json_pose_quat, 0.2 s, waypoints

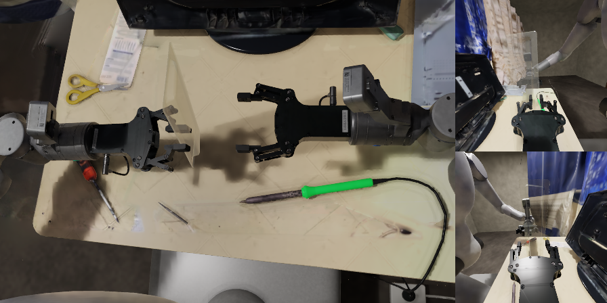R 321 -95 220, -1 100 8, 100 1 1, 65. L 300 3 217, 0 -99 11, -100 0 1, 19. Camera 147 -195 844, 21 20 -96, 4 -98 -19
{"right": {"position": [0.321, -0.095, 0.220], "rotation": [0.522, -0.475, -0.482, -0.520], "gripper": 0.065}, "left": {"position": [0.300, 0.003, 0.217], "rotation": [0.529, 0.473, -0.470, 0.526], "gripper": 0.019}}

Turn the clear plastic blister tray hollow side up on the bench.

{"right": {"position": [0.313, -0.130, 0.201], "rotation": [0.470, -0.513, -0.546, -0.466], "gripper": 0.059}, "left": {"position": [0.308, 0.000, 0.203], "rotation": [0.478, 0.523, -0.525, 0.473], "gripper": 0.007}}
